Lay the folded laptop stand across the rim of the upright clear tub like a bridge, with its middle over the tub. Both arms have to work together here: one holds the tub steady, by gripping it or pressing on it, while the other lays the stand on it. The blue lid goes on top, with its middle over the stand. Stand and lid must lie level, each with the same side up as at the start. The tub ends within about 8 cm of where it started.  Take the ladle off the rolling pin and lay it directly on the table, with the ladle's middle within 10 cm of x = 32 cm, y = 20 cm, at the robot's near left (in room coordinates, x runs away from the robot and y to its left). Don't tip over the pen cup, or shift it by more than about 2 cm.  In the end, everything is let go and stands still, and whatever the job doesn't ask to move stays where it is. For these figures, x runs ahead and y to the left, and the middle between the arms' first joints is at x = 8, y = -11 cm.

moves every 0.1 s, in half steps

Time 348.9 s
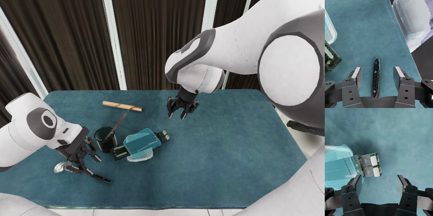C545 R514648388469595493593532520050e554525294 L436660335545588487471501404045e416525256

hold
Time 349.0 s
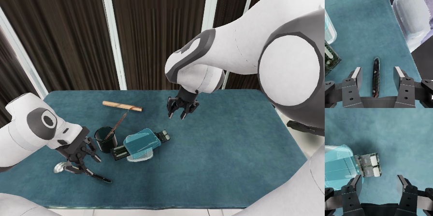C545 R514648388469595493593532520050e554525294 L436660335545588487471501404045e416525256

done
